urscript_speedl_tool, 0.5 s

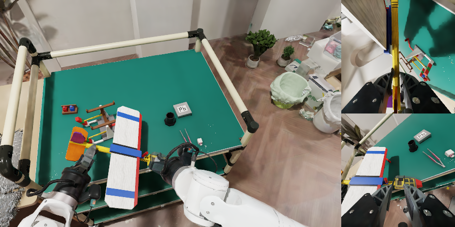R -20 657 287, -40 67 62, 86 50 2, 29. L -234 613 299, 19 18 97, -53 85 -5, 15. Camera 767, 1 82 58, 100 -1 0

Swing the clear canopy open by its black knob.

speedl(in_tool([-0.002, 0.005, 0.020, 0.00, 0.00, 0.01]), a=5) # right
rq_move(166) # right
speedl(in_tool([-0.001, 0.000, 0.000, 0.00, 0.00, 0.00]), a=5) # left
rq_move(255) # left
